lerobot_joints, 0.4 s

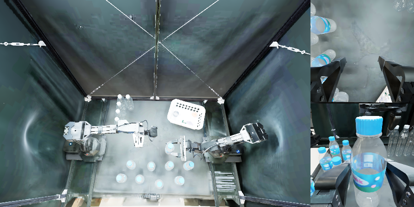R joints 12 -22 62 22 -40 -17, -38 -85 239, 2 100 -5, 100 -2 1, 49. L joints 5 4 -4 -1 90 -2, 25 104 224, -1 1 -100, 100 9 0, 63. Camera -230 13 1252, 45 -1 -90, 1 -100 2
{"right_j1.pos": 11.8, "right_j2.pos": -22.2, "right_j3.pos": 62.1, "right_j4.pos": 22.4, "right_j5.pos": -39.9, "right_j6.pos": -17.2, "right_grip.pos": 78, "left_j1.pos": 4.5, "left_j2.pos": 3.7, "left_j3.pos": -3.6, "left_j4.pos": -1.3, "left_j5.pos": 90.4, "left_j6.pos": -1.6, "left_grip.pos": 100}

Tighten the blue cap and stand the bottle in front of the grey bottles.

{"right_j1.pos": 1.1, "right_j2.pos": -6.5, "right_j3.pos": 58.3, "right_j4.pos": 5.4, "right_j5.pos": -51.8, "right_j6.pos": -3.9, "right_grip.pos": 46, "left_j1.pos": 4.5, "left_j2.pos": 6.9, "left_j3.pos": -7.8, "left_j4.pos": -1.3, "left_j5.pos": 91.3, "left_j6.pos": -1.3, "left_grip.pos": 100}
